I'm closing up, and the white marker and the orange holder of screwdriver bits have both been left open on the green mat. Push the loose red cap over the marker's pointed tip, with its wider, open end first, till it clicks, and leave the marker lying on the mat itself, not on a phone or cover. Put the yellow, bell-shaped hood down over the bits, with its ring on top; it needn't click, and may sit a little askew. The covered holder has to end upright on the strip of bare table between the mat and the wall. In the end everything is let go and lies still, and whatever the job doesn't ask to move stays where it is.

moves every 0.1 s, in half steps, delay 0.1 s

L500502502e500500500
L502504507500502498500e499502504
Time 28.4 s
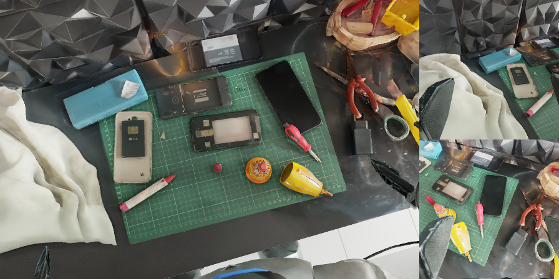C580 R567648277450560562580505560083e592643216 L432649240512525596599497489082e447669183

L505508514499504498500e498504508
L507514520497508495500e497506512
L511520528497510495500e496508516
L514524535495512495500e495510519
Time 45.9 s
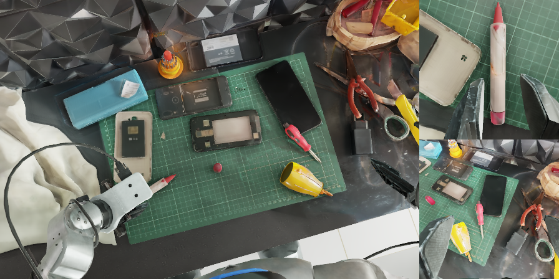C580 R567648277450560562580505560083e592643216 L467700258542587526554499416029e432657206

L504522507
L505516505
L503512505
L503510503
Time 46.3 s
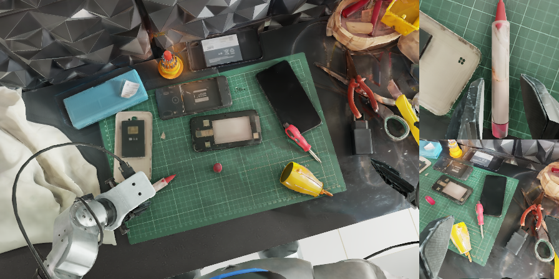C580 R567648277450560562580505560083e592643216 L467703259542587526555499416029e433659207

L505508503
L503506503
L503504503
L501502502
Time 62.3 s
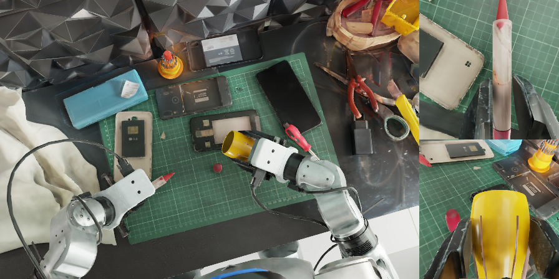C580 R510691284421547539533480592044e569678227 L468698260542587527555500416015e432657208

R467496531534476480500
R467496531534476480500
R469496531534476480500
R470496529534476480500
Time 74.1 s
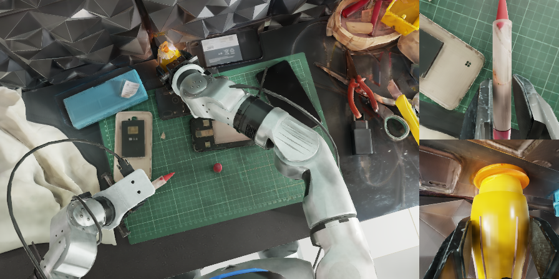C580 R480698327460568562417502444044e532648273 L468698260542587527555500416015e432657208

R501508496
R501508496
R501508494
R503508497
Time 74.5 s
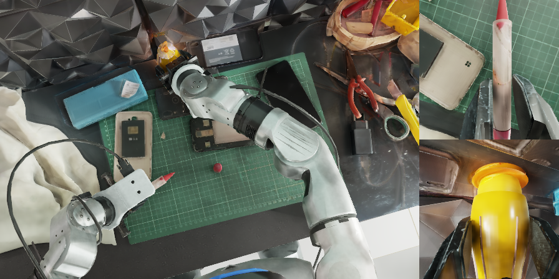C580 R480698327460567562417501445044e532648273 L468698260542587527555500416015e432657208

R501508496
R503508497
R503508495
R501508494
R503508495
R505508497
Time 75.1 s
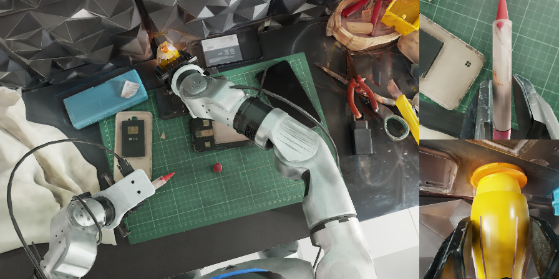C580 R480698327459567562417501444044e532648273 L468698260542587527555500416015e432657208

R503508497
R505508497
R505508497
R503508497
R503508497
R502504499
R500498500
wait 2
R499500498500498500528
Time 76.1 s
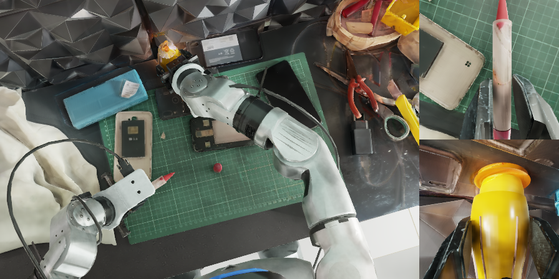C580 R480698328461568562417502445044e532648273 L468698260542587527555500416015e432657208

R499500498500498500528
R492486508505500505518
R488476514506500508500
R493480511505502505500
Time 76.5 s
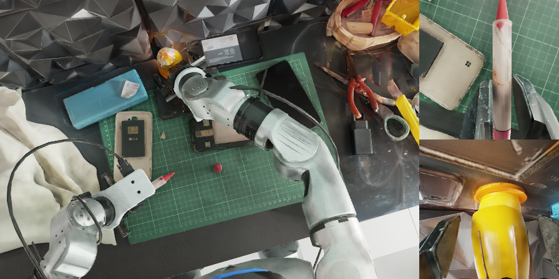C580 R481700326461570560417502444071e532649273 L468698260542587527555500416015e432657208

R494486507
R497492503
R506482491
R514470479
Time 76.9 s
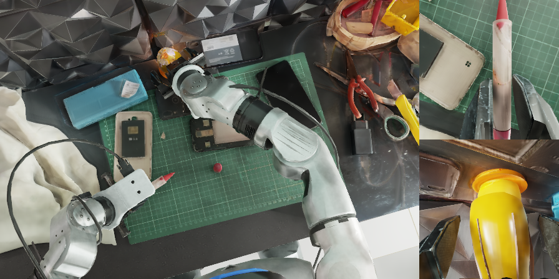C580 R481698327461568562417502445071e534648274 L468698260542587527555500416015e432657208

R513464464
R509468455
R511466457
R511466457
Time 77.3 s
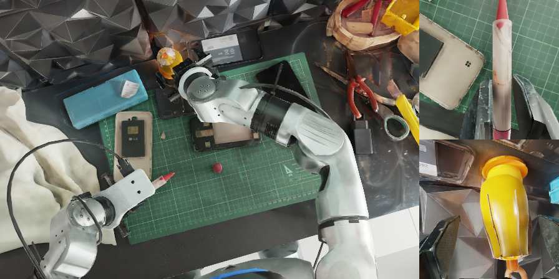C580 R485690323461568562417503445071e541646275 L468698260542587527555500416015e432657208

R513466458
R512464460
R516484446493484496500
R520506431488470489500
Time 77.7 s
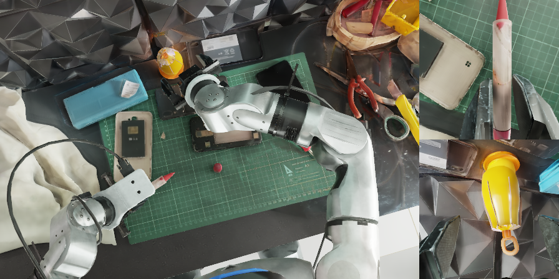C580 R489685315460570560419504441071e549643275 L468698260542587527555500416015e432657208

R525520418487462486494
R527524412486462484494
R518518437488474489487
R518516438488474489487
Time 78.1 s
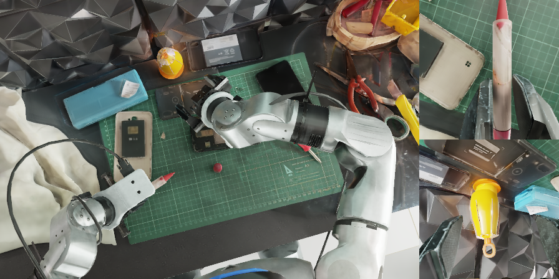C580 R493687305456576549431506428062e555642275 L468698260542587527555500416015e432657208

R528520433487472486487
R523516442488476489487
R525516436488474489487
R530518429488472489490
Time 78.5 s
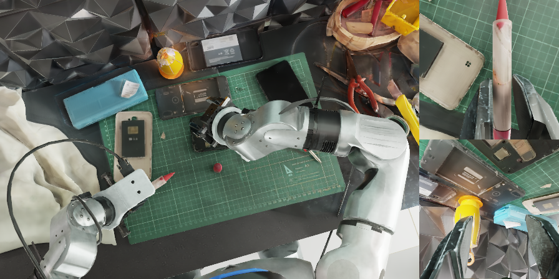C580 R496689296455581538443507418042e559640274 L468698260542587527555500416015e432657208

R528516437488476489495
R525514434488474489500
R528512437488476489500
R530512438490476489500
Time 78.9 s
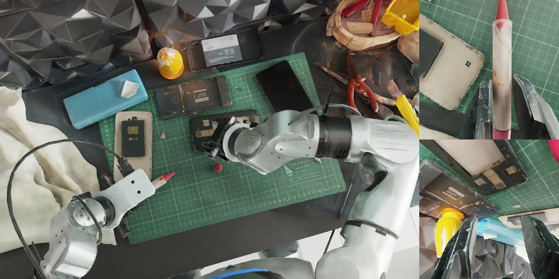C580 R502690286456585528456506410038e563639272 L468698260542587527555500416015e432657208

R520510455491484494500
R516508463493488494500
R517508467493490494500
R519508466491488494500
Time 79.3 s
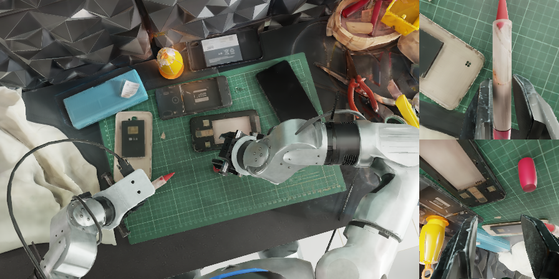C580 R504691279457588521465505407038e565638271 L468698260542587527555500416015e432657208

R518508470493490494500
R513506474493492496500
R512506478495494497500
R511506480495494497500
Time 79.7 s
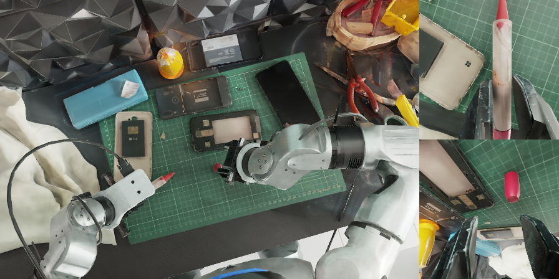C580 R507692276458589517470504405038e566638271 L468698260542587527555500416015e432657208

R511508480495494497500
R511508480495494497500
R511506482495496497500
R507504487
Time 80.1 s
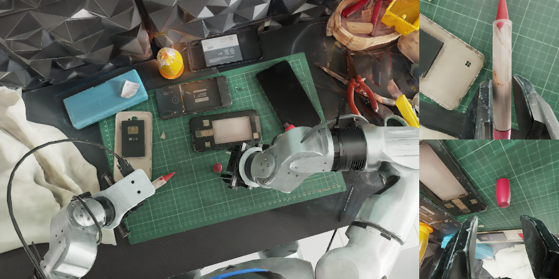C580 R508692273459590515473503404038e566638271 L468698260542587527555500416015e432657208

R506504493
R504504493
R503504495
R503504495
R503504495
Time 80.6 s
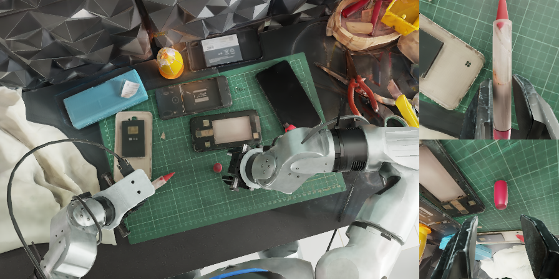C580 R508692273459590514474503404038e567638271 L468698260542587527555500416015e432657208

R503502497
hold
hold
hold
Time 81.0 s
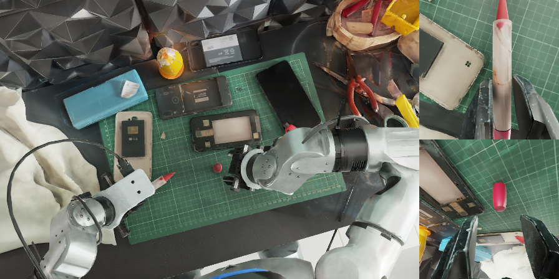C580 R509692272459590513474502404038e566639271 L468698260542587527555500416015e432657208

hold
R494516500
R487532503
R483542508
R482544512
R485538511502502500500
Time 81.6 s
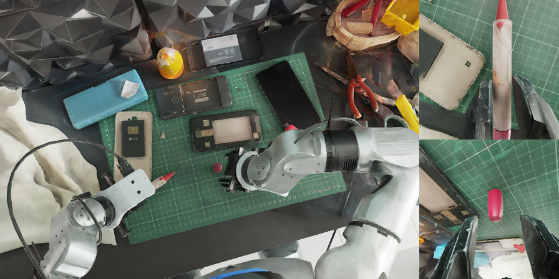C580 R506699272459591511474500404038e565643271 L468698260542587527555500416015e432657208

R487532511
R491522510
R492518506
R495512505
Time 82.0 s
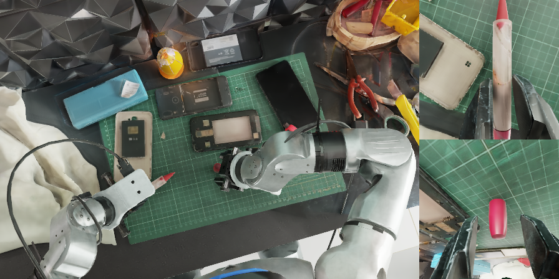C580 R505703273460591512473500404038e563647271 L468698260542587527555500416015e432657208

R495508503
R495504503
R496504501
R496502501500498500462
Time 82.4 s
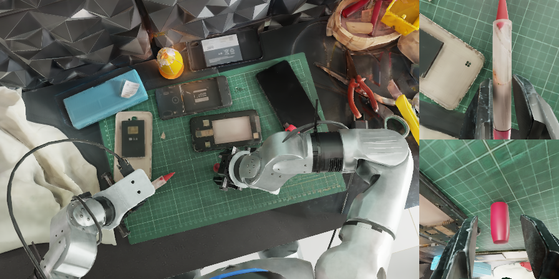C580 R504704273460591512473501404038e562647271 L468698260542587527555500416015e432657208

R498502501500498500462
R498500500500498500477
R500500502502500500485
R500500502502500500485
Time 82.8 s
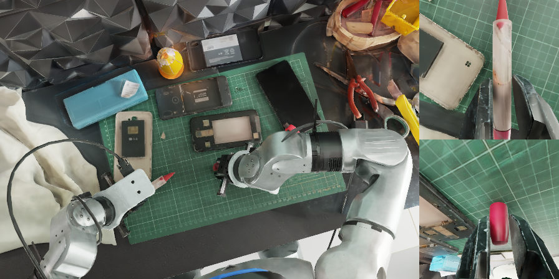C580 R504704273459591511473500404016e562647271 L468698260542587527555500416015e432657208

R500500500500500500485
R500472500
R500444498
R499450496
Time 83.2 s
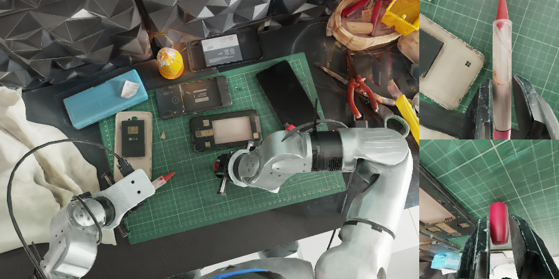C580 R504700274460591513473502404016e562646272 L468698260542587527555500416015e432657208

R500476494
R499494496
R498496500
hold
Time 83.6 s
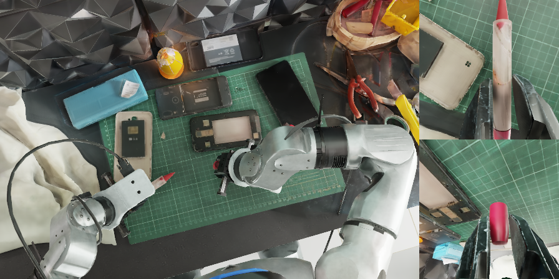C580 R504698273460591512473501404016e562643272 L468698260542587527555500416015e432657208

hold
hold
hold
hold
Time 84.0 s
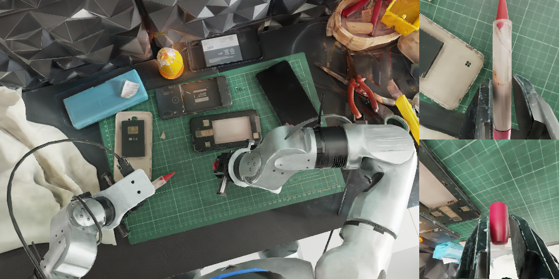C580 R504697273459591512473500404016e562643272 L468698260542587527555500416015e432657208

hold
R498496500488508505490 L506498500499500496490
R495492497474514512490 L511498497498500493490
R493490496465520516490 L514498495496500491490
R490490498463522517490 L514498493495500488490
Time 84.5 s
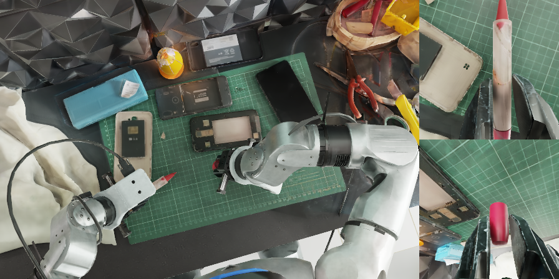C580 R503696273456590504467488406016e564643271 L469697259544586527555498416015e433657208

R491490496463522517490 L514498493493500488490
R491490496462522519490 L516498496495500488490
R493490496462522519490 L516498496495500488490
R492490498462522519490 L516498496495498488490
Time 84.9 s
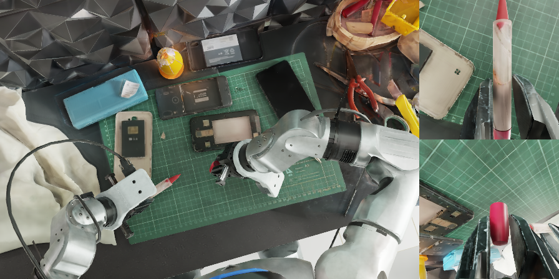C580 R502695271447584491458464416016e567644270 L471697259549584524554492416015e433658208

R494490499462522519490 L514498493495498488490
R494492499462524519490 L514498493495498488490
R494490500462524519490 L514498493495500488490
R494490500464522520490 L516498496495500488490
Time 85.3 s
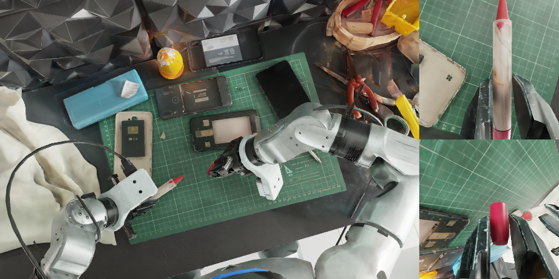C580 R501694270437575480453442433016e569647268 L473697258554581522554486417015e433660208

R496490501464522522490 L516500494495500488490
R498490501464522522490 L516498494495500488490
R497488503464522522490 L516498494495500488490
R497488503464522522490 L516498494495500486490
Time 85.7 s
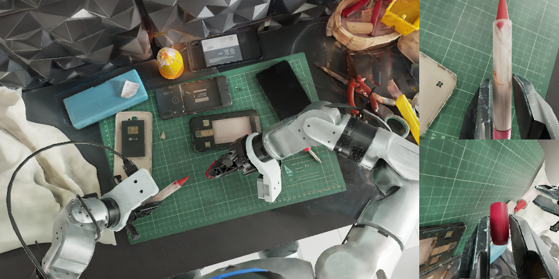C580 R501693270426562474454425453016e571649265 L476697257559578520553481418015e434661208

R500488502464522522490 L516498494495500486490
R500488500463522524490 L516498494495500488490
R500488500465522524490 L516496494495500488490
R501490502467522523490 L516498494495500488490
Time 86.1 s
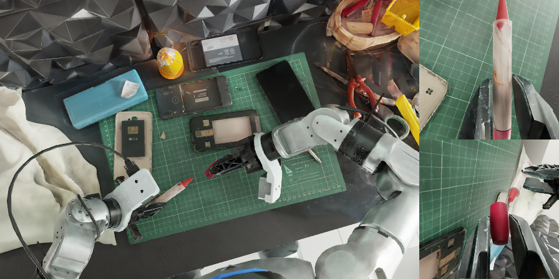C580 R501692270416546473459412477016e573652263 L478696256564575518552475418015e435662208

R498490501475514516490 L512498495496500491490
R497492503478514515490 L512498495496500491490
R500492502477514517490 L512498495496500491490
R502494500477514517490 L512498495496500491490
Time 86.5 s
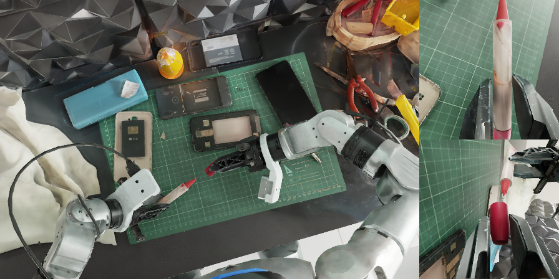C580 R501691270409535476466406493016e573654261 L480696256567572517551471419015e435663208

R498494500485510511490 L509498496497500495490e498496500
R493496496492504506490 L507498498
R491498494 L505500497
R493500494 L503500497
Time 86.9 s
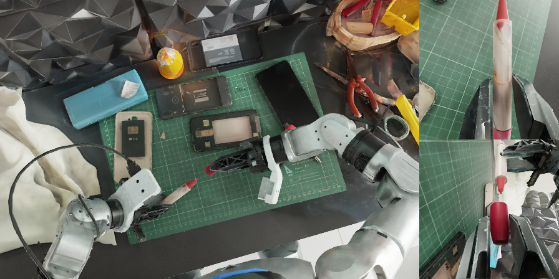C580 R500691270407529477470405499016e574655260 L480696255568571516551469420015e435663208

R494502492
R492502492
R490502489
R492500492
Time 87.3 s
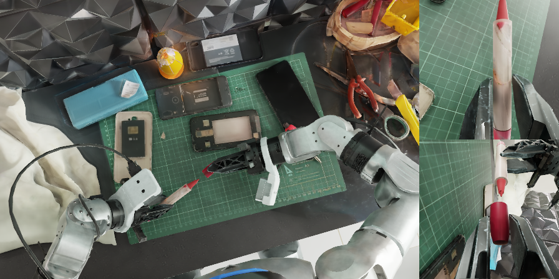C580 R499691270407529477470405499016e573656260 L481696255569571516551469420015e435663208

R492500492
R496500493
R498500493
R500500494
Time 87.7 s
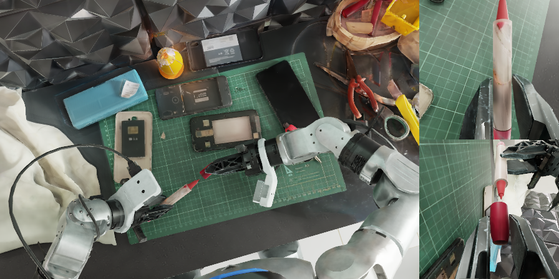C580 R498691269407529477470405499016e573657260 L481696255569571516551469420015e435663208

R499500496
R499498496
hold
hold
